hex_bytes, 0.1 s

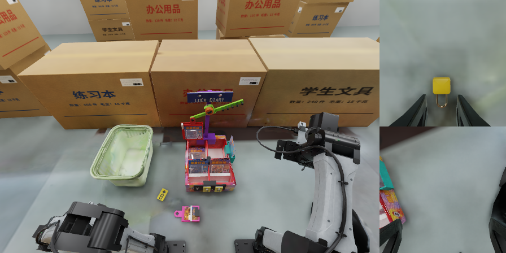R 374 526 326, 17 89 43, 93 0 -36, 97. L -412 806 153, 9 94 33, 96 0 -27, 33. Camera 822, -2 73 68, 100 2 0

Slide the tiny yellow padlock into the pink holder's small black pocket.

80080080080080080001381B8367DD7CA80A7EBFFF
